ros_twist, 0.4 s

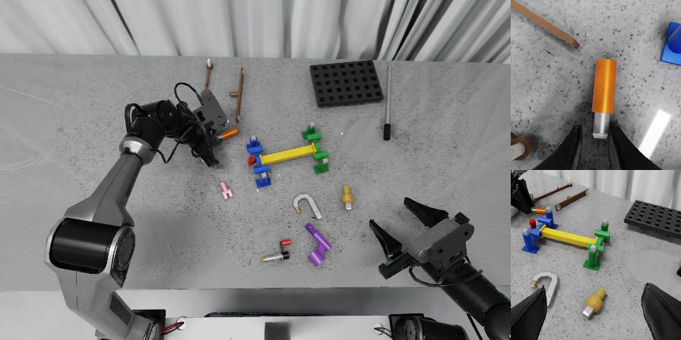R 208 -194 161, 80 46 -38, 53 -84 10, 68. L 433 159 18, 32 -40 -86, -86 -51 -9, 20. Camera 61 52 740, 37 0 -93, 2 -100 0

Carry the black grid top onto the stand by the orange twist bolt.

right_twist: {linear: {x: 0.000, y: 0.000, z: 0.000}, angular: {x: 0.00, y: 0.00, z: 0.00}}
right_gripper: {position: 0.069}
left_twist: {linear: {x: 0.000, y: 0.001, z: 0.000}, angular: {x: 0.00, y: 0.00, z: 0.00}}
left_gripper: {position: 0.018}
